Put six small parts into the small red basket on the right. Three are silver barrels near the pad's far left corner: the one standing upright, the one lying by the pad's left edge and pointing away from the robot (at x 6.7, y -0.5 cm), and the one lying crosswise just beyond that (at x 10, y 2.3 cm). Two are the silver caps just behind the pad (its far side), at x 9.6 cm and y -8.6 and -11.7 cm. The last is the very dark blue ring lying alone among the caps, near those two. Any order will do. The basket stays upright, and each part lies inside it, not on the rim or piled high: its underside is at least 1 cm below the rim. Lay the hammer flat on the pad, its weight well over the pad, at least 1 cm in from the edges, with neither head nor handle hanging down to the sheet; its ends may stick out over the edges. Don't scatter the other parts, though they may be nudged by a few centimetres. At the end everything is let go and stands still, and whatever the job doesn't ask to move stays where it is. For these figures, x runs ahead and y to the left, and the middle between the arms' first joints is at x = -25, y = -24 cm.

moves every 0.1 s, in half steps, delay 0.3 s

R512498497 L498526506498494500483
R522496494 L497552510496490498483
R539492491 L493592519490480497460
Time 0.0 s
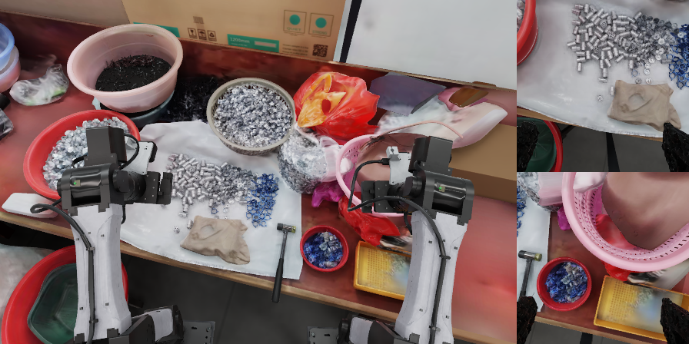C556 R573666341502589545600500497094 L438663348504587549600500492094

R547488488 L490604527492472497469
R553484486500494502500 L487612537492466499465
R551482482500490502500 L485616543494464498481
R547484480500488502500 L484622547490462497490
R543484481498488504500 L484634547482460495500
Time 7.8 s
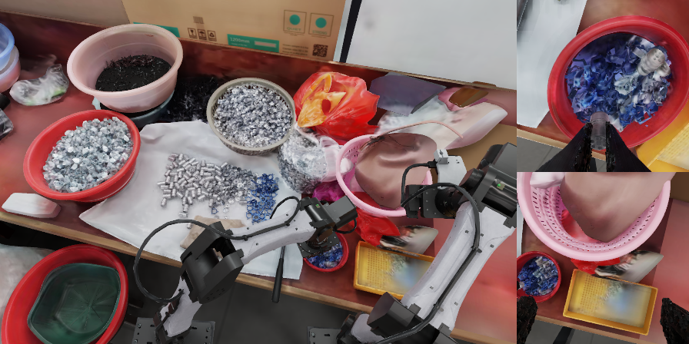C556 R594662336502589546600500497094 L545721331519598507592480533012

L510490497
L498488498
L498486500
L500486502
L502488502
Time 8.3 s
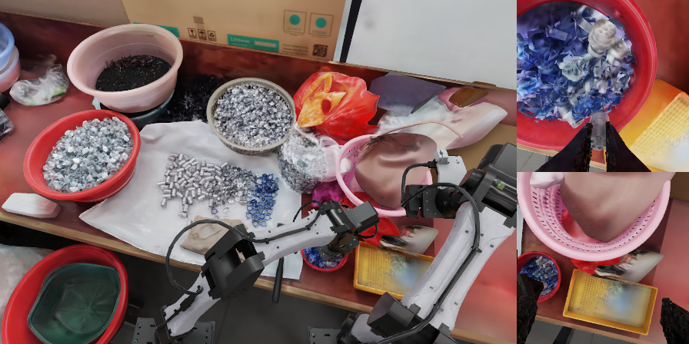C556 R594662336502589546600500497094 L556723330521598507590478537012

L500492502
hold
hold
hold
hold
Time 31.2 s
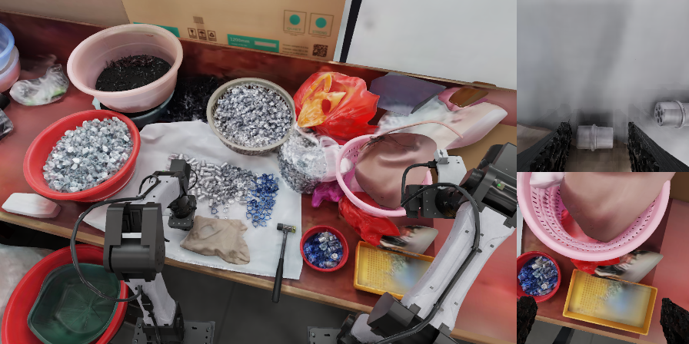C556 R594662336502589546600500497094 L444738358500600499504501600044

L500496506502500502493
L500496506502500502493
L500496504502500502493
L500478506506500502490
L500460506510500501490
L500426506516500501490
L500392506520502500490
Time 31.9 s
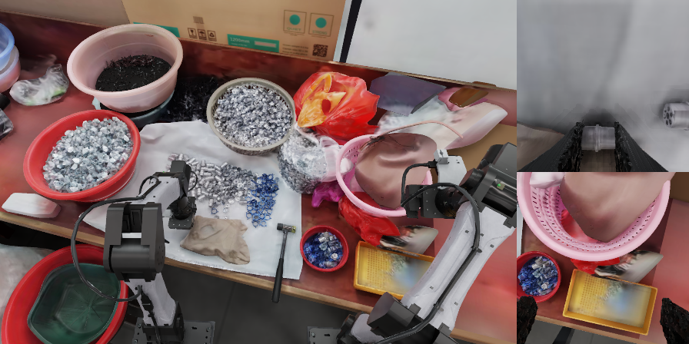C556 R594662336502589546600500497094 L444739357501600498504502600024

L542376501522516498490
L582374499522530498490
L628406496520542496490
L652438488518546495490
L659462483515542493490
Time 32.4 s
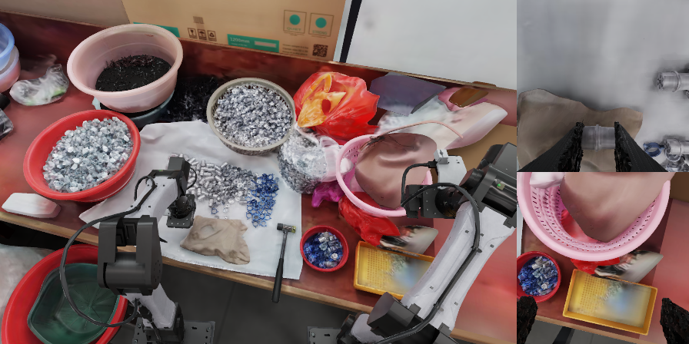C556 R594662336502589546600500497094 L446730355502600501506499600024

L663468487517540491490
L666468495519536488490
L671468504521536486490
L675476510521536486490
L681480510521536484490
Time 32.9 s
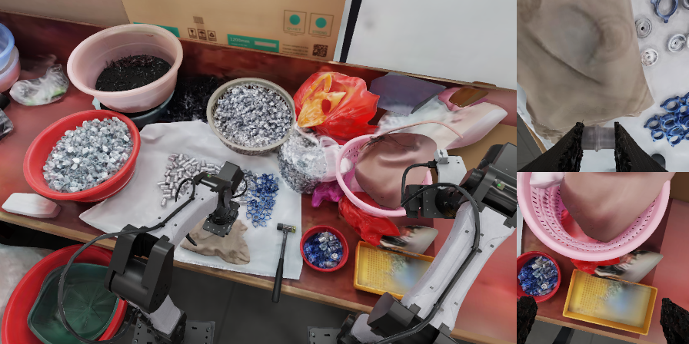C556 R594662336502589546600500497094 L480722346506600503544495590024

L687480511521536482490
L694476513522538478490
L695478511520538478490
L695482507520540476490
L673490508517530481490
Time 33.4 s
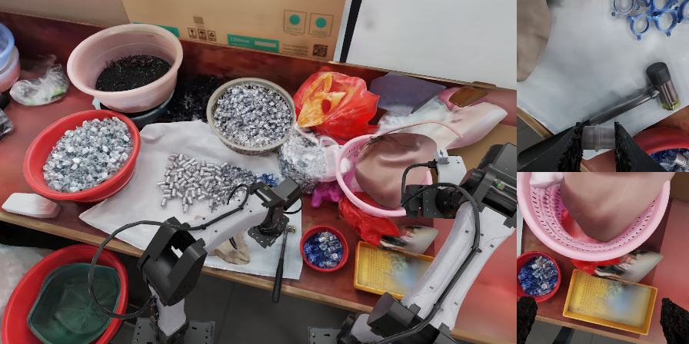C556 R594662336502589546600500497094 L513722339510599503569491572024

L649498508513522485490
L609498513509510489490
L579498514508504493490
L545490514506500496490
L527484516508498493490
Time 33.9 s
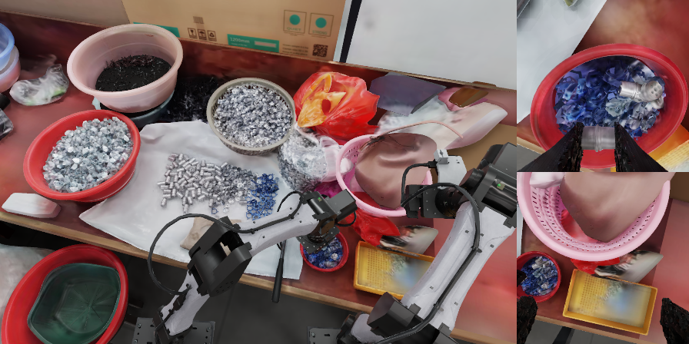C556 R594662336502589546600500497094 L546724335518598504582483554024

L518482519508496493490
L518482519508496493490
L518480519508496493490
L520480519507496491490
L517484517507498491490
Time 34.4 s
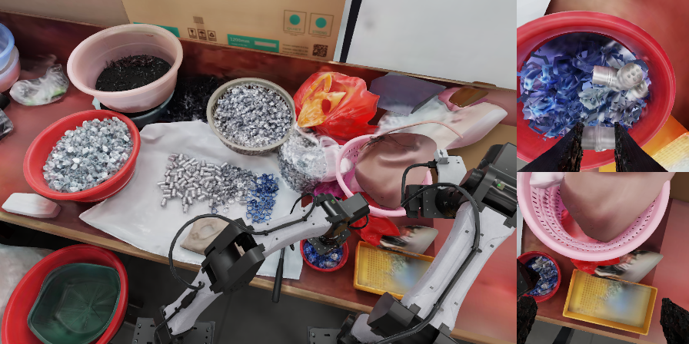C556 R594662336502589546600500497094 L551726335517598504584483552024

L513490515506498496490
L511492513506498496490
L509494513506498496490
L503502508
L501502508
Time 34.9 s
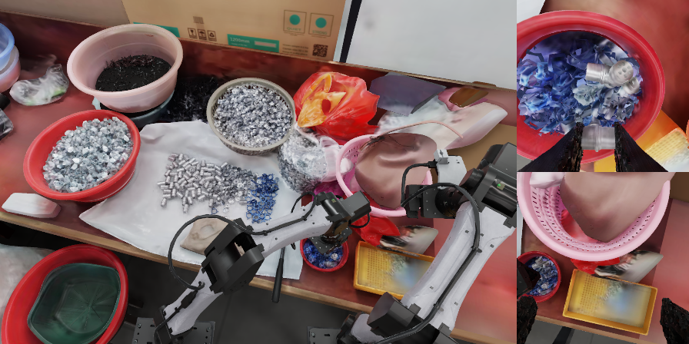C556 R594662336502589546600500497094 L553724336519598505583481553024

L500504506
L500504506
L500504504
L498504502
L496504498
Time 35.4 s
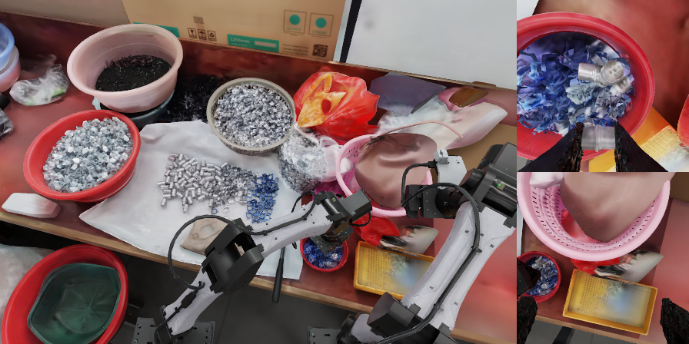C556 R594662336502589546600500497094 L553723336520598506582479553024

L496504498
L496504496
L496504496
L496504498
hold
hold
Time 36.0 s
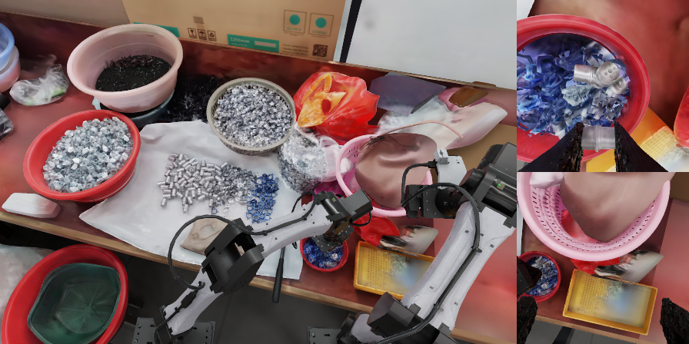C556 R594662336502589546600500497094 L554723337521598507582479553024

hold
L498516498496500504490
L496534498495500508490
L494540496495500508490
L494540496495502508490
L496526496496502506490
L498518498
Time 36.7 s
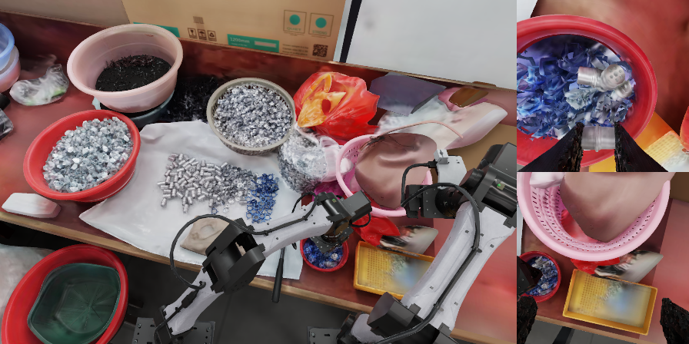C556 R594662336502589546600500497094 L553726337519598506583481553024

L500514498496500504514
L500512500498500504510
L500510500498500502507
L502504502
hold
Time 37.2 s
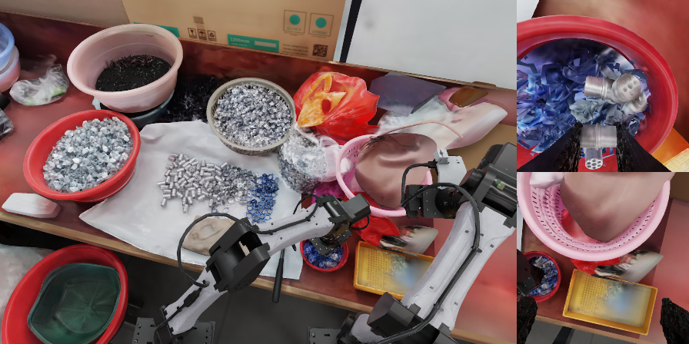C556 R594662336502589546600500497094 L552730336516599504583484553031

hold
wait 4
L504498500
L504496500
L504494500
L504496502
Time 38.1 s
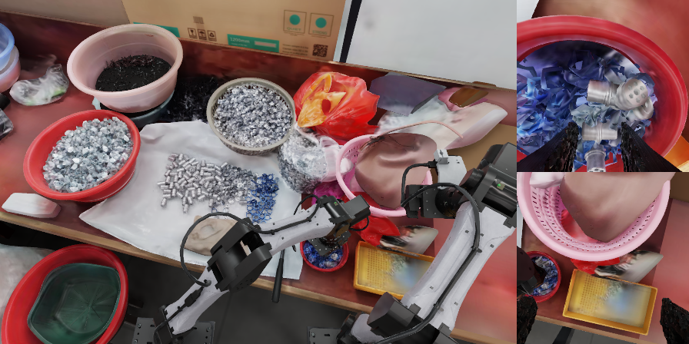C556 R594662336502589546600500497094 L552731336515599504583485553034

L504496502
L502496502
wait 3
L502476498502500498500
L502452498502500494500
L488426503504508494500
L470408506504514498500
L419412520504526502493
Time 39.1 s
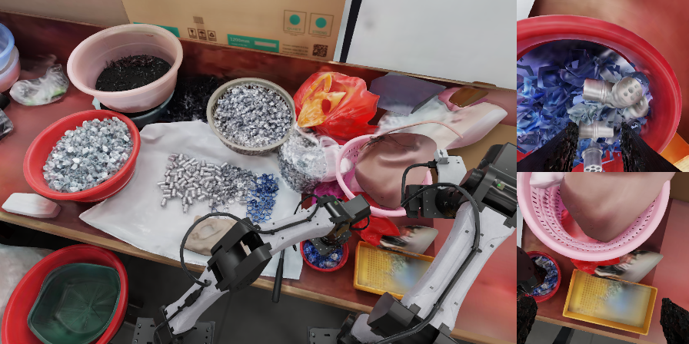C556 R594662336502589546600500497094 L553730337516599505583484553034

L377416538504534504493
L339432549503540508500
L323454548501544512500
L326476538499550514500
L330486530499556514500
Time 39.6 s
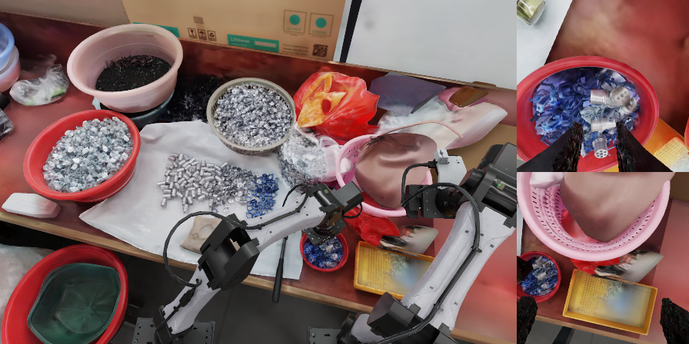C556 R594662336502589546600500497094 L548723341517598506587482547028

L336484527499558512500
L336478529499558512500
L338474529499558512500
L336478527499558512500
L341492521499550510500
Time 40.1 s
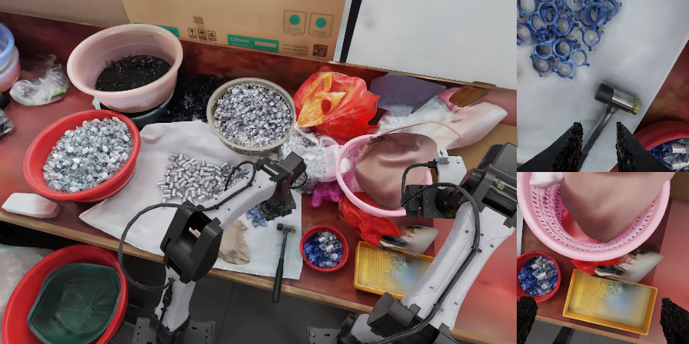C556 R594662336502589546600500497094 L511719357510599505596489526028

L347506516499542510500
L394530500493532509500
L439548493491526507500
L477550488490520505500
L493556485488516505500
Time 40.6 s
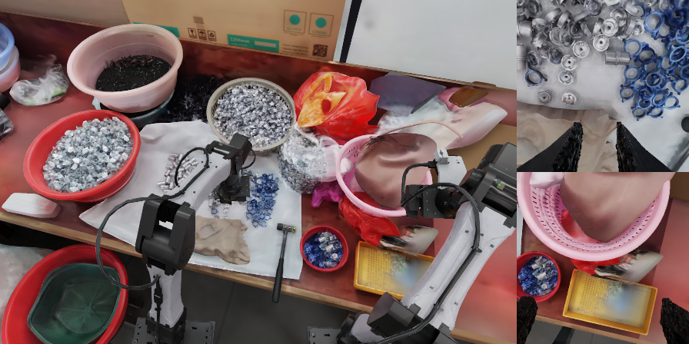C556 R594662336502589546600500497094 L480721368505600502600495506028

L493546485490510505500
L493530483494508502500
L493516485496506502500
L493512485496506502500
L495510484496504502500
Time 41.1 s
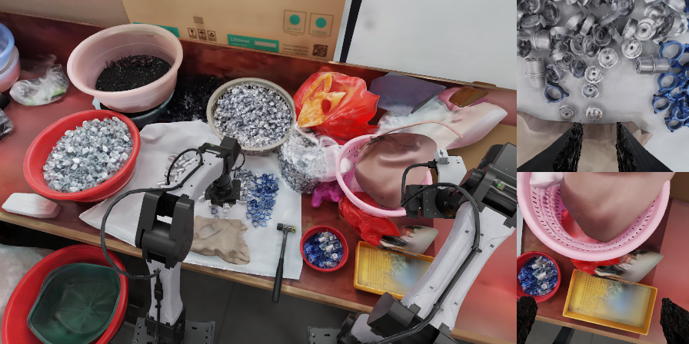C556 R594662336502589546600500497094 L476727369503600497600496498028

L493510485
L493508487
L495502490
L498498496
L498496498
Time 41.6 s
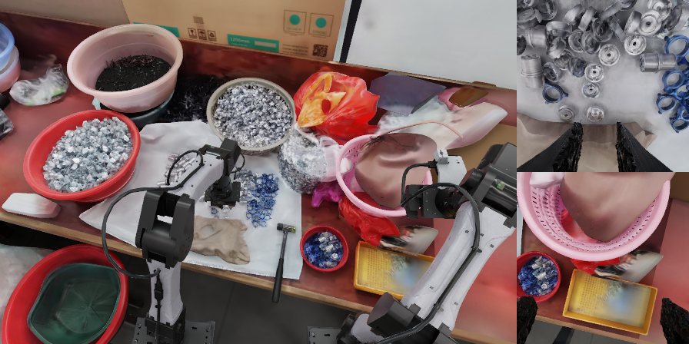C556 R594662336502589546600500497094 L475729367503600496600497497028

L498496500
L500494502
L500494502
L500494502
L500494502
L500494502
L500494500
L502494500
L500510496498500500500
L497524492492500503500
L497540488488500503500
L495552486484500505500
L495560484482500505500
L495564482480500506500
L495554484484500505500
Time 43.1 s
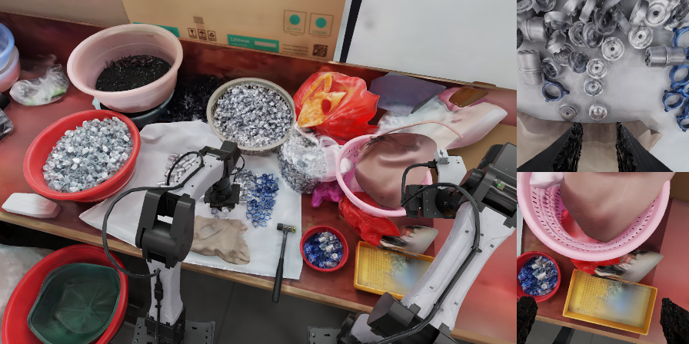C556 R594662336502589546600500497094 L475730366502600494600498496028

L497544486486500505500
L497536488488500503500
L497534488488500503500
L497532490490500503500
L497530490490500503500
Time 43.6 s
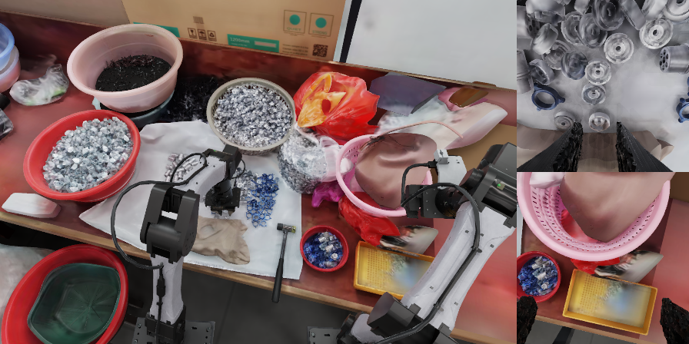C556 R594662336502589546600500497094 L474735365500599489600499496028

L497528490490500503500
L497528490490500503500
L499524492492500503500
L500514494
hold
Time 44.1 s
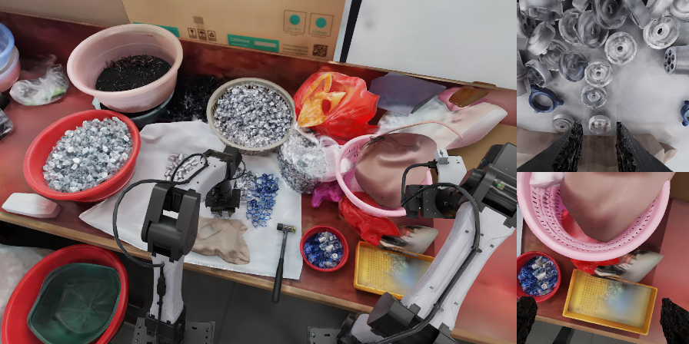C556 R594662336502589546600500497094 L474737365500599487600500496028

hold
hold
L500500500500500500482
L500500500500500500482
L500500500500500500490
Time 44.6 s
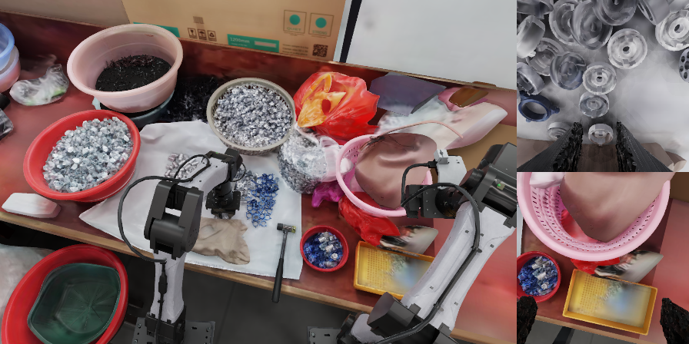C556 R594662336502589546600500497094 L474739364499599485600501496028

L500500500500500500492
L500500500500500500492
L500500500500500500492
L500482502502500498490
L500466504506500498490
L501434510510498495490
L503404514515496493490
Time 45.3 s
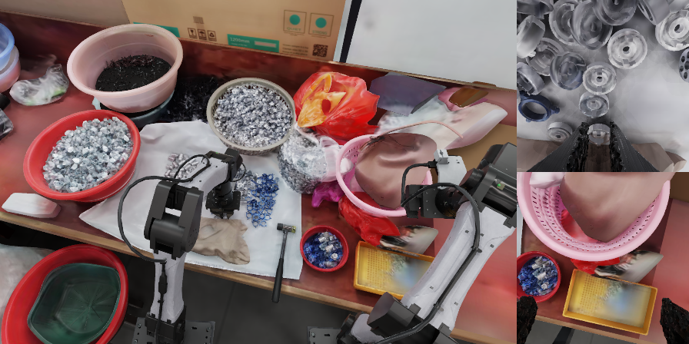C556 R594662336502589546600500497094 L474739364499599485600501496018

L536374503517488489490
L570352492519480484490
L614378467517472481490
L647418436512468479490
L664452419506462477490
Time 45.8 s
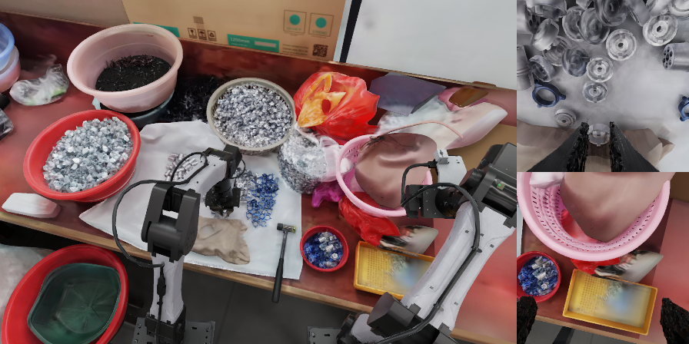C556 R594662336502589546600500497094 L475733365500599489600500498018

L662470417504458476490
L661474431508452473490
L664470441512450471490
L666468445514450471490
L666470447514450469490
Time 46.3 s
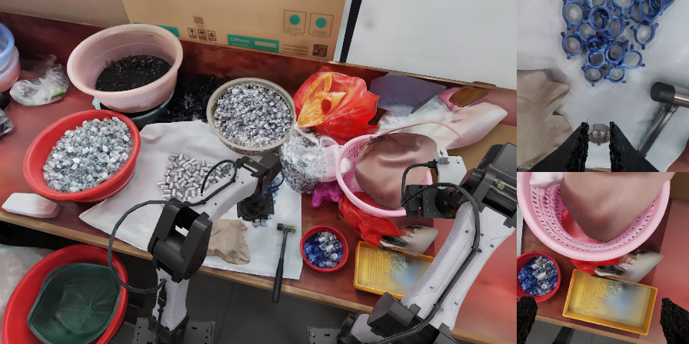C556 R594662336502589546600500497094 L503724353507600496599494509018

L645478458510456475490
L628488476508462479490
L600496496507470485490
L574502502505478492490
L547492510506484494490
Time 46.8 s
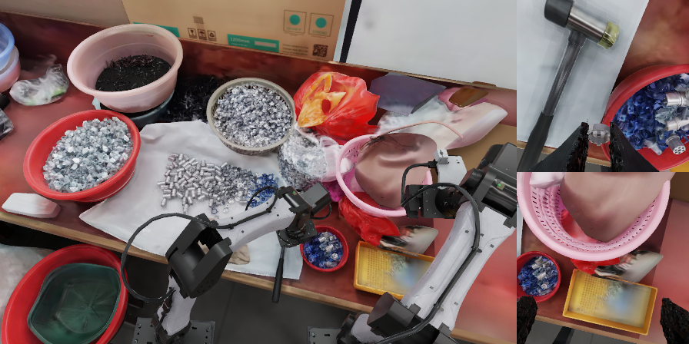C556 R594662336502589546600500497094 L531724337516599502595484527018

L533482515505488492490
L525478512505492492490
L521478512505494492490
L521478512507496491490
L521478512507496491490
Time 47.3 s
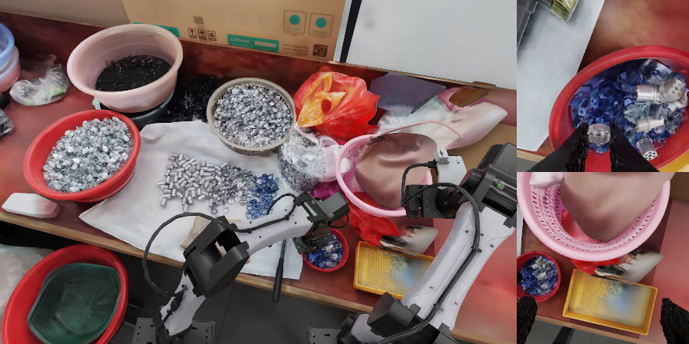C556 R594662336502589546600500497094 L540727335517598504592483536018

L519480511506496494490
L517484509504498494490
L508492503
hold
hold
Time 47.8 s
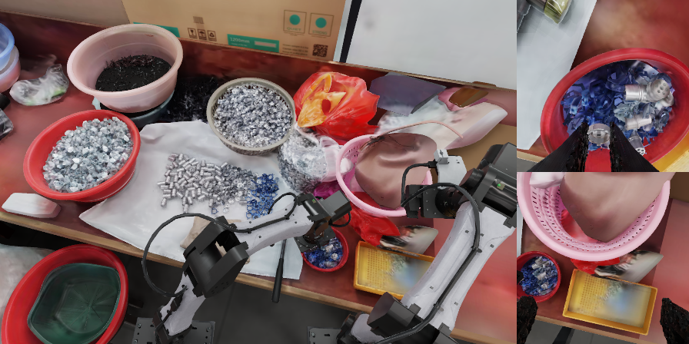C556 R594662336502589546600500497094 L542725336519598506591480537018

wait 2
L498502498
L498502498
L498502498
hold
L498502498
L498502498
L496520496498500504490
L494536496495500508490
L494542494495500510490
L494548494493500511490
L494536496495500508490
L496524498496500506490
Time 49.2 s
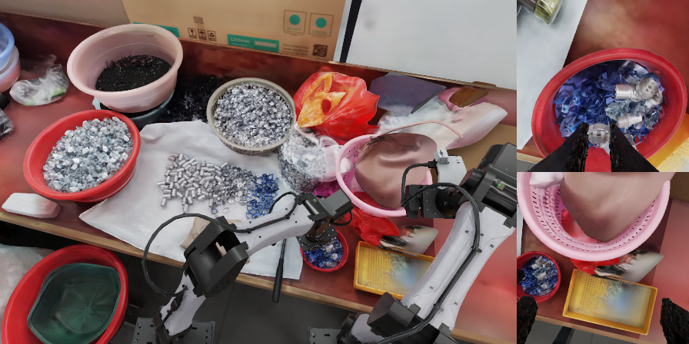C556 R594662336502589546600500497094 L543725337520598506590479538018

L496516498498500504514
L498512498498500504510
L498510498498500504507
L498510498
L498510500
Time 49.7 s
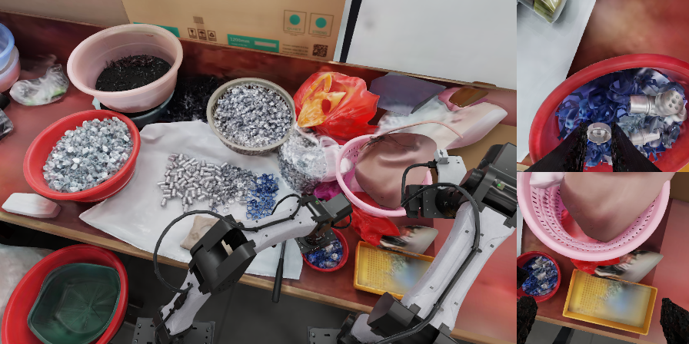C556 R594662336502589546600500497094 L542730336516599504591483538020

L498508500
L498506500
hold
hold
L500496502
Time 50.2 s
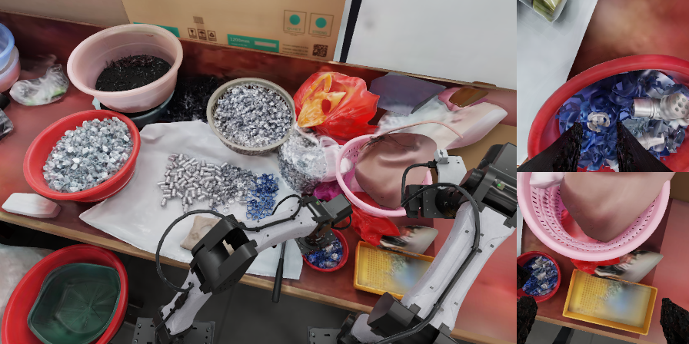C556 R594662336502589546600500497094 L542732336515599503591485538028

hold
L500496502
hold
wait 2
L498478500502500496500
L500454500504500494500
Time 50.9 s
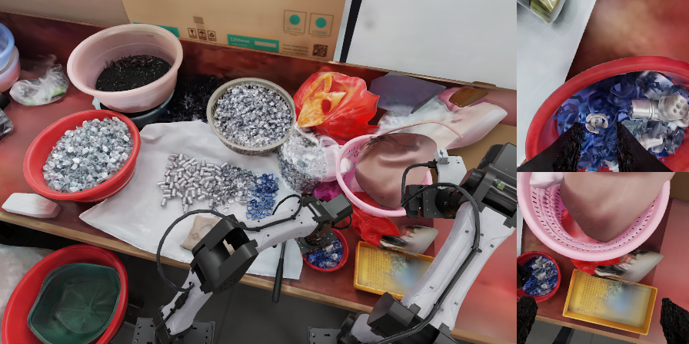C556 R594662336502589546600500497094 L542731336515599504591484538028

L490426503506504494500
L481398508506510494500
L436398525506518498500
L393408541506524500500
L350434554504528506500
L328464554501532510500
L327486542497538514500
L334492535497542514500
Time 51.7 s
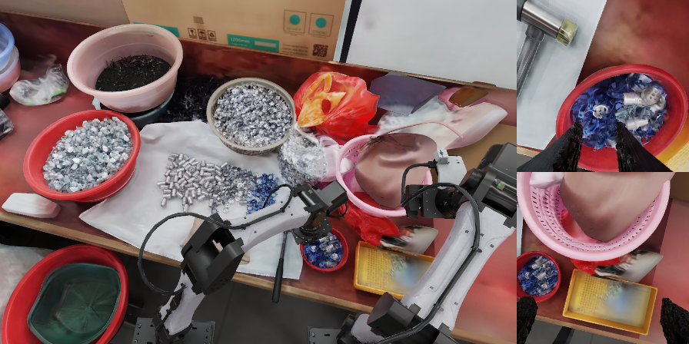C556 R594662336502589546600500497094 L535720342517598507593482532028

L340488535497546512500
L340482535499546510500
L340480535499546510500
L340482533499546512500
L348496530499540510500
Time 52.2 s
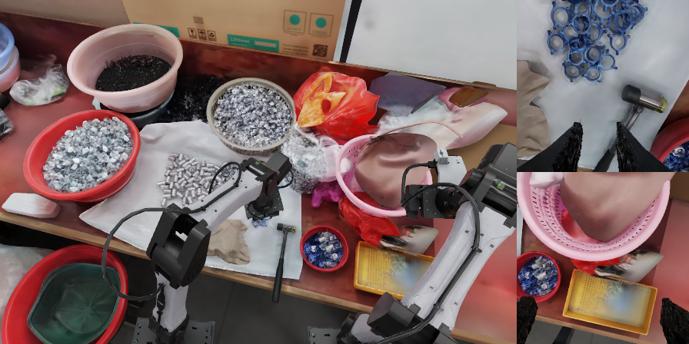C556 R594662336502589546600500497094 L503719357509600505598490519028

L354510528499536508500
L399534512494528506500
L440560497488522505500
L479570488486518503500
L497572486486514501500
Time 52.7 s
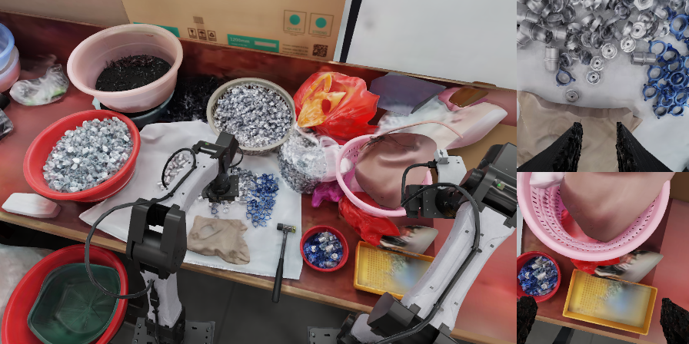C556 R594662336502589546600500497094 L472718368504600504600496504028

L497548490492510501500
L497526492496506498500
L500514494
L499512492
L497512492
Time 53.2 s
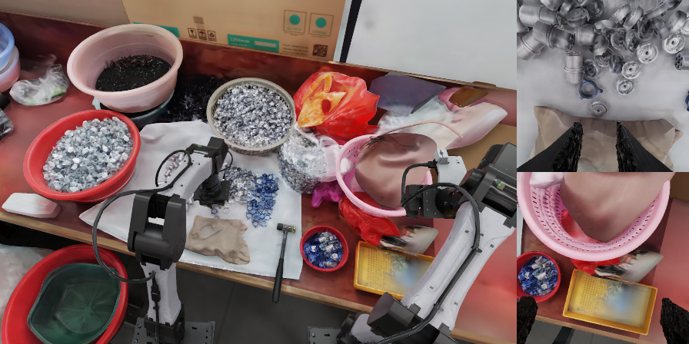C556 R594662336502589546600500497094 L467727368501600497600499498028

L499512492
L499512492
L500508494
L502504498
hold
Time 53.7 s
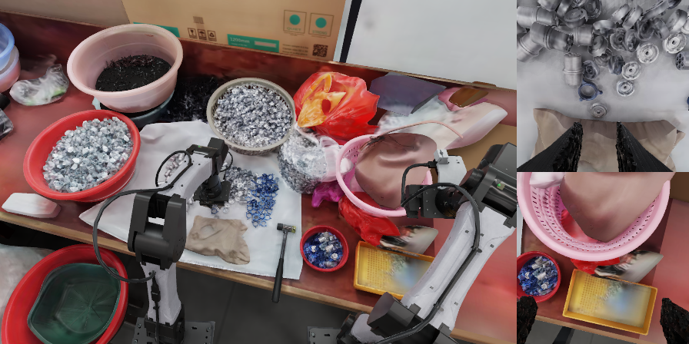C556 R594662336502589546600500497094 L467728368501600496600499496028

hold
hold
L500514494496500500500
L499530490490500501500
L497542488486500503500
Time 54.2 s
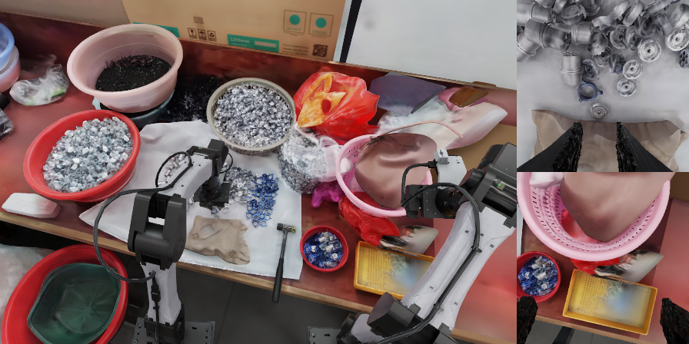C556 R594662336502589546600500497094 L467729367501600496600499495028

L497550486484500503500
L499542488486500503500
L499534490488500503500
L500522494492500501500
L500516496494500500500
L500508498
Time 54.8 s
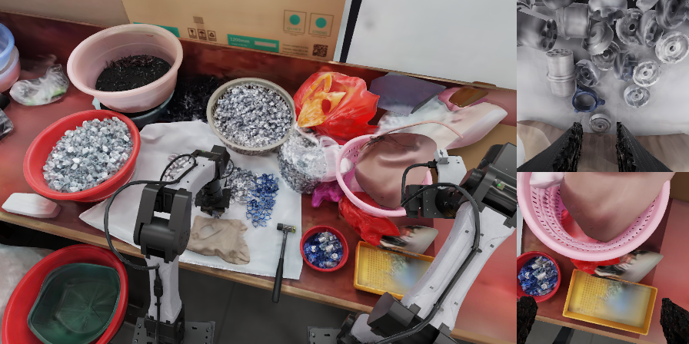C556 R594662336502589546600500497094 L467737365499599488600500495028

L500504498
hold
hold
L500502496
L500502498
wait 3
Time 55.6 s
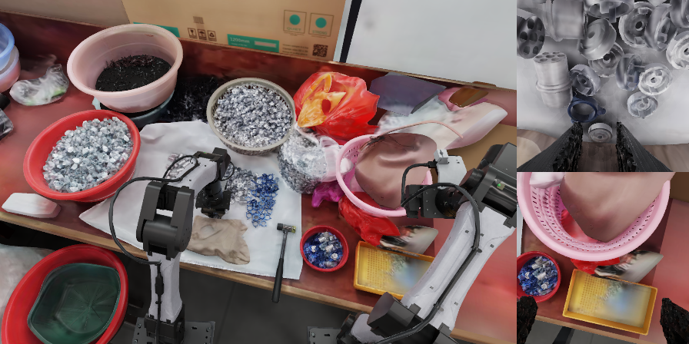C556 R594662336502589546600500497094 L466739365498599486600501495028

hold
L500498498498498500482
L500498498498498500482
L500498500498498500490
L500498498498498500492
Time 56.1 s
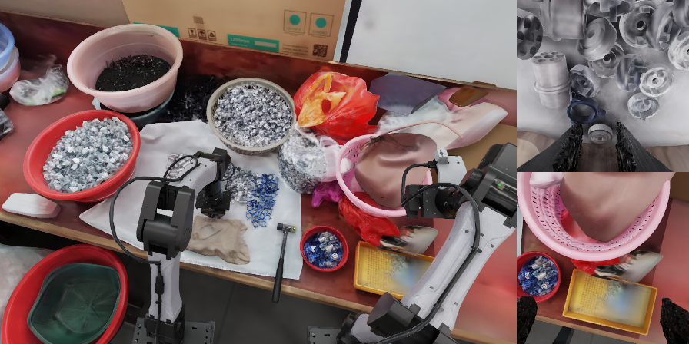C556 R594662336502589546600500497094 L467740364499599485600501495024

L498498500500498500492
L498498500500498500492
L500482502502500500490
L500464504506500500490
L501434510510498497490
L501406516516498497490
L534380503519490492490
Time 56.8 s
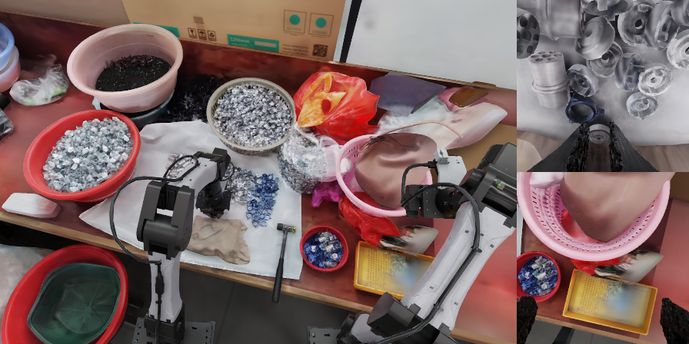C556 R594662336502589546600500497094 L467740364499599485600500495018

L565362489521482488490
L609388459519474484490
L645422436515472483490
L660458421511470481490
L658478415509464481490
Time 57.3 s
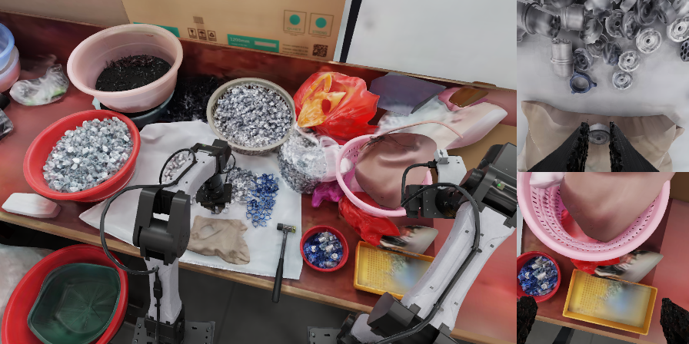C556 R594662336502589546600500497094 L471727365501599490600498499018

L655484428513460481490
L658478439518456476490
L662474445520456474490
L664472445520456472490
L664474447520456472490
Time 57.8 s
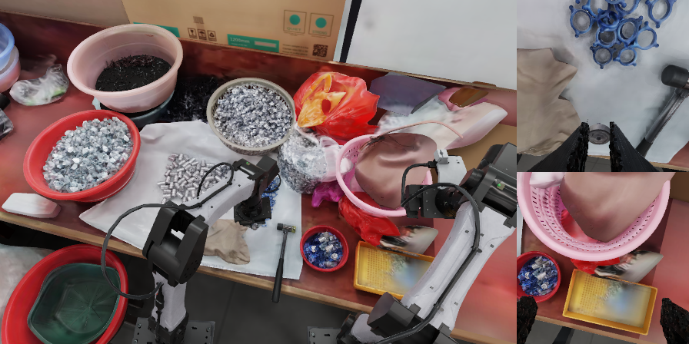C556 R594662336502589546600500497094 L501724348507599492599494510018

L667478451520456472490
L652486466516462477490
L633500481515466483490
L598504496513474489490
L575502504511480491490
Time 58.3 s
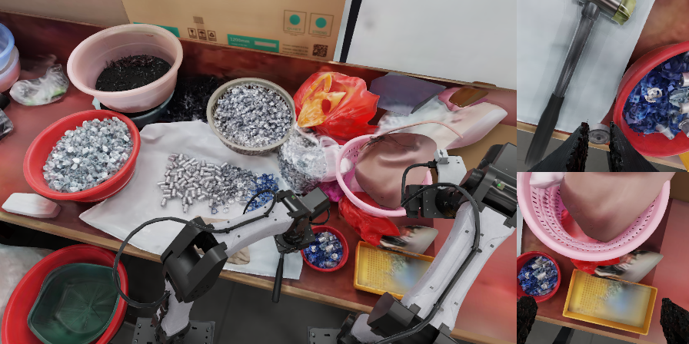C556 R594662336502589546600500497094 L530723331516599498595485526018

L549492514513486491490
L534484519513490491490
L525482516513494491490
L525482516513496491490
L525484516513496491490
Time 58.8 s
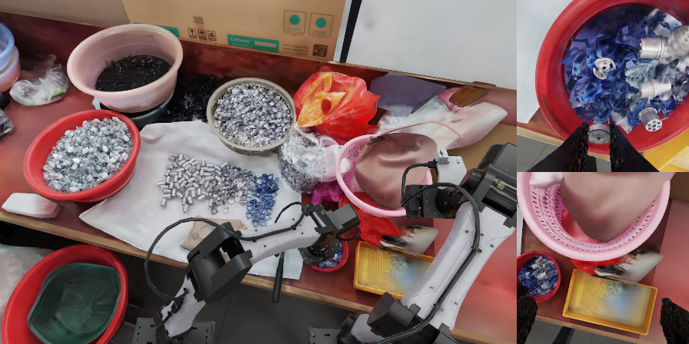C556 R594662336502589546600500497094 L544727326517599500592484536018

L525484516513496491490
L521486512511498491490
L517488511509498493490
L511490507506498496490
L504492506
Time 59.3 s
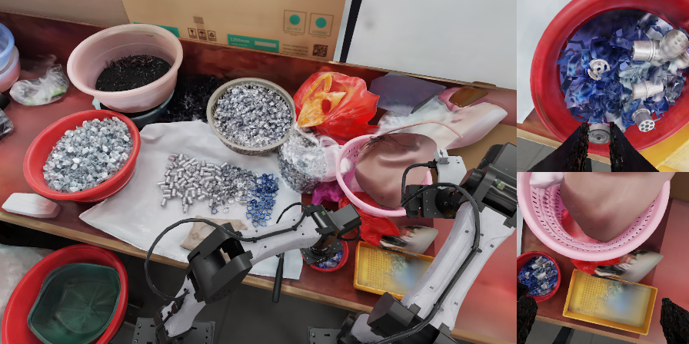C556 R594662336502589546600500497094 L545726327518598503591482538018

L502492502
L500494500
L500496498
L500496498
L500496498
